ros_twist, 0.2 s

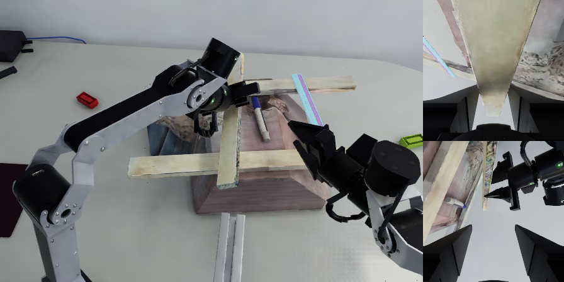R 299 -114 287, 77 63 -13, -11 33 94, 65. L 429 13 236, 64 -31 -71, -3 91 -42, 38. Camera -113 4 777, 61 6 -79, 10 -99 0

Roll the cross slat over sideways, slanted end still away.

right_twist: {linear: {x: 0.000, y: 0.000, z: 0.000}, angular: {x: 0.00, y: 0.00, z: 0.00}}
right_gripper: {position: 0.065}
left_twist: {linear: {x: -0.001, y: -0.012, z: 0.034}, angular: {x: -0.70, y: 0.02, z: -0.02}}
left_gripper: {position: 0.000}
